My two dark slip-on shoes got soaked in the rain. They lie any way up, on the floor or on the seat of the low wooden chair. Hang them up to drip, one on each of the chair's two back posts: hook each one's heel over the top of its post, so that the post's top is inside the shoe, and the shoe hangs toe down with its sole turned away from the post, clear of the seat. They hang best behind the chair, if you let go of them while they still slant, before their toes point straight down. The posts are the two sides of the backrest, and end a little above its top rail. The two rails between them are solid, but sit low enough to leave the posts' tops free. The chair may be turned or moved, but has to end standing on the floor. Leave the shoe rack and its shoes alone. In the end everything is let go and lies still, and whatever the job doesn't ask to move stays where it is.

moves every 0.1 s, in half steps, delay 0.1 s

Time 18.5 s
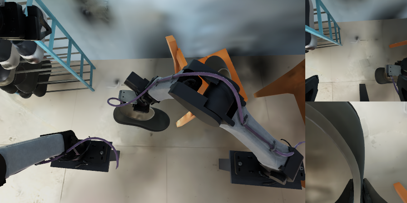C572 R469696308455589500510505599008 L422588327504589545600498494090

R444370557499506535493
R445362563500506536493
R451376552501504532493
R456390539501502530493
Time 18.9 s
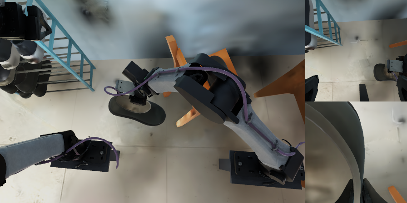C572 R466688314450587502515506599008 L422588327504589545600498494090

R456384541501502532493
R457372547499502535493
R453352562502504538493
R452358558504504538493
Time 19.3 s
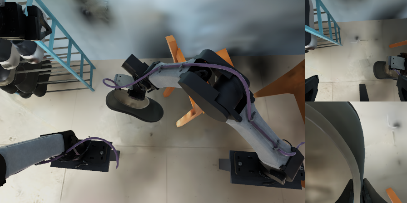C572 R465683318447585503517507598008 L422588327504589545600498494090

R456370545505502534493
R458370543503500534493 L514508498504498501500
R461362549502502536493 L526518498508496501500
R461346559502502540493 L538524496512492502500
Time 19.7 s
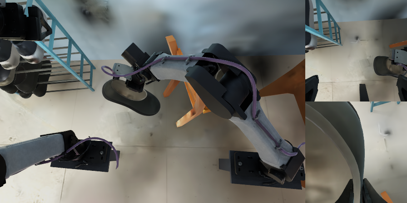C572 R463675324443582506520508598008 L422589327504589545600499493090

R464356552504502538493 L524508500512492500500
R468370543505500534493 L509496509512490500500
R468364543506498536493 L514506510516486500500
R469352549504498540493 L533526503518486499500
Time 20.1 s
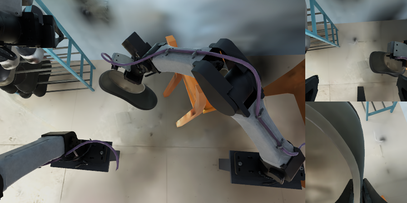C572 R463668330439579507523509597008 L427592325503587549600499494090

R468358541504498538493 L530522499514488500500
R472346553506500540493 L531514505520484497500
R474362540506498536493 L512500514518484497500
R470372531507496533493 L510504511514488498500
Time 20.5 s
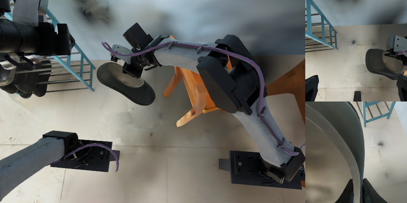C572 R462662335435575508525512596008 L433597324502585553600500497090

R476362538506496538493 L518510509518486497500
R479346550504496542493 L535528505522484497500
R479350548506496542493 L531524501518486497500
R480364540508496537493 L511504508516486498500
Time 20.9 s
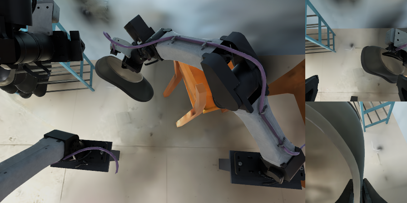C572 R462656339431572508526515596008 L439602323502582557600499498090

R483364537506496538493 L512502514519482495500
R480372527506494536493 L514506510518486497500
R485356545505494544493 L533528501519486495500
R493352558503492548493 L539534504525480494500
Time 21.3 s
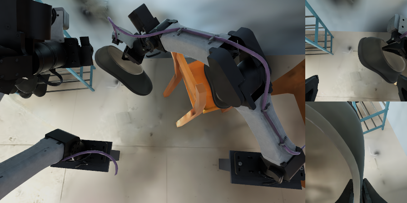C572 R463651344427568508527517595008 L442605323500579561600498502090

R496366553505492544493 L529524506523482494500
R503374556505492544493 L526520510525478492500
R505408544500490540493 L528520514533474489500
R504424540496486541493 L545536505535476489500
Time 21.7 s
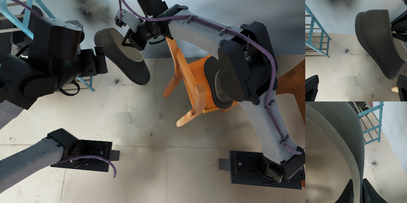C572 R466640353420559510527520594008 L449613321499574567600497505090

R502436536496484541493 L547542503535476489500
R495446523499484535493 L543534505538474486500
R494448513502486528493 L545534505540472484500
R487442506506488525493 L545532501538474484500
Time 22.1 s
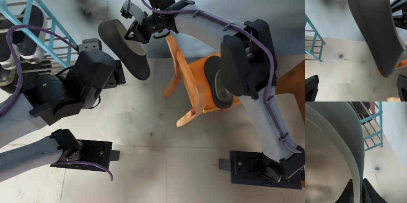C572 R469639358415553506524527593008 L458623318498566575599494508090

R483436505508488525493 L548530497540476484500
R483436505508490523493 L549526490540478484500
R483438505508490523493 L547524487540482484500
R483444505509490521493 L545524487540486484500
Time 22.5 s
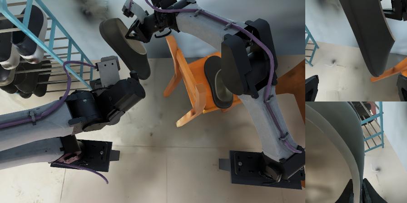C572 R469637358414550505522528593008 L468632315497556583599489511090

R488460502506492515493 L537522490538488482500
R491474497504494510493 L533520493536490482500
R498488498501496506493 L526510496532492483500
L519506507526492486500
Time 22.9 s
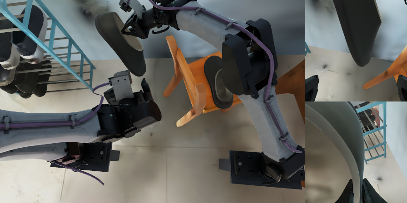C572 R467631358410543503516527595008 L476639312499544590598483510090

L513504516522494488500
R502502502 L507504519519494493500
R503504504 L505504517516496496500
R503504504 L501498520514496498500
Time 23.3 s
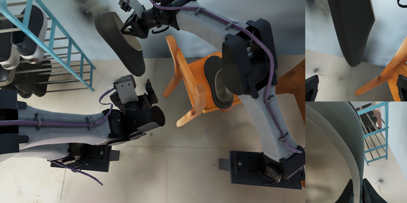C572 R466631358409542502515527595008 L479642313501537593597476508090

R503504504 L495494523512496500500
R502502502 L490494524511496504500
R502504502 L490496524509496505500
L491498518507498507500
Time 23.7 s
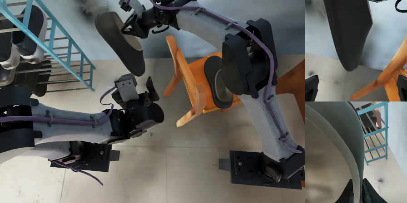C572 R466631358409542502515527595008 L480642315502534594596473508090

L490500512505498507500
L491500505503498506500
L490502504503498506500
L488504504501496506500
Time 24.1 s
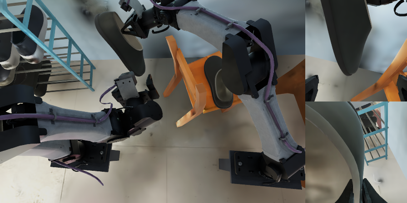C572 R466631358409542502515527595008 L480641317502532595596473507090

L488504504501496506500
L490504504501496506500
L492502501501498506500
L494500501
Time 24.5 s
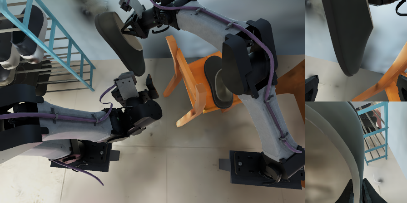C572 R466631358409542502515527595008 L479641317501532595596474507090

L494500501
L496500501
hold
hold
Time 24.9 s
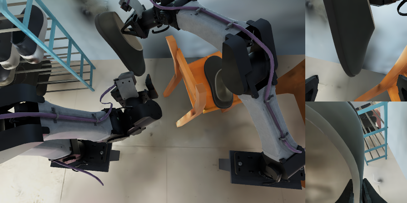C572 R466631358409542503515527595008 L479641317500531595597476508090

hold
L494508511504500501500
L486518525510502500500
L489522544508502501500
L505510560507504495500
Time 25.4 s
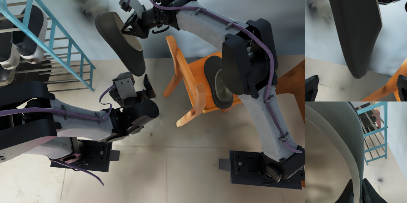C572 R467631358410543503516527595008 L475645319497530595598481509090

L529492566508508485500
L538490563507512483500
L543494568505514483500
L542496574506514485500
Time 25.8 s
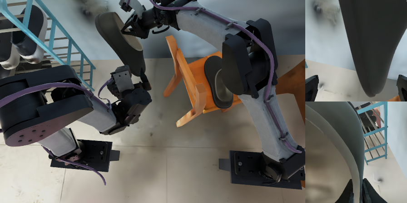C572 R467631358410543503516527595008 L471649328493529595598482512090

L539494559504514485500
L538494551504514487500
L535494545504514489500
R499500496 L532498548505512491500
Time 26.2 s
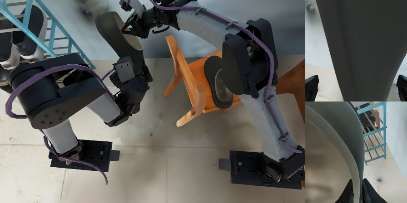C572 R467631359410543504516526595008 L473650337495529596597480511090

R499500494 L525498543503510491500
R499500494 L522496535503508491500
R499500494 L519494531503506491500
R499500494 L519496529505506493500
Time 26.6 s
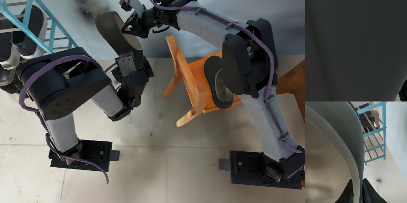C572 R467631359410543504516526595008 L474651342497529596597479509090

R499500496 L518496527505506493500
R499500496 L516496526503506493500
R499500496 L516494522503506491500
L515494520503506491500
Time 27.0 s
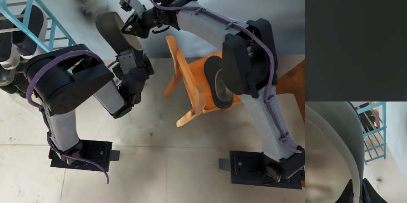C572 R467631359410543504516526595008 L474652345497528596597480509090

L515494518503506493500
L517494516503504493500
L516492514503504493500
L516492512503504493460
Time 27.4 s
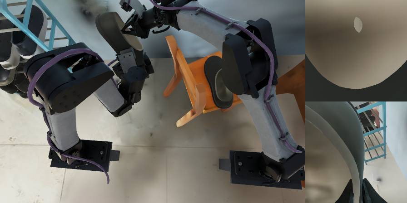C572 R467631359410543504516526595008 L474652346498529596598479508090

L514492512503504493460
L507494509503502493460
L505496509503500495460
L504496510503500495460
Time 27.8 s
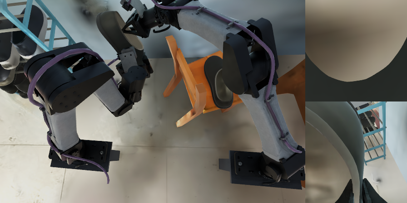C572 R467631359409542503516526595008 L476652346500528596597478506071

L503496508503500495460
L501496506
R497500496 L499494504
R497500496 L499494504
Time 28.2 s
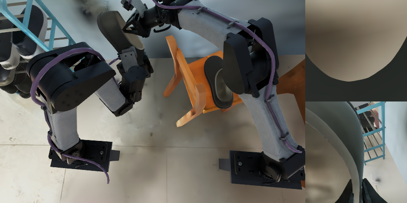C572 R468631360409542504516525595008 L477652347501528596597478505070

R497500496 L499494504
R497500496 L499494504
R497500496 L498496502
R497500496 L498496502
R497500494 L498496502
R497500494 L498496502
R497500496 L498496502
R497500496 L498496502
R497500496 L498496502
R497500496 L498496502
R497500496 L498496502
R497500496 L498496502
R499500496
R499502496
R499502496
